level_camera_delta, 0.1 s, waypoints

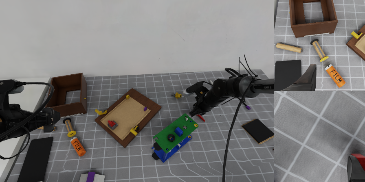R 245 574 378, -11 96 24, 84 -3 54, 11. L -268 338 211, 0 78 63, 100 -3 3, 86. Camera 597, -2 75 66, 100 3 0

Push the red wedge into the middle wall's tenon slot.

R495472499502501499489 L500500500500500500501
